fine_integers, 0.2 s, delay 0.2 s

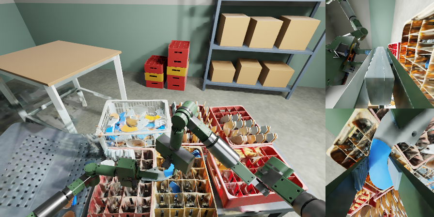R 495 -34 295, 1 6 -100, 68 73 5, 35. L 468 35 279, -13 -99 -2, -1 3 -100, 13. Base. Camera 135 -1 908, 79 0 -62, 0 -100 -1
49519,-3437,29451,-11396,-29084,-950,3469,46790,3511,27922,-1292,-21710,21181,1260,0,0,0

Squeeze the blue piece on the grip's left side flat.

49511,-3488,30428,-11391,-29107,-857,1827,46757,3413,28875,-1446,-21572,21397,0,1,0,-2
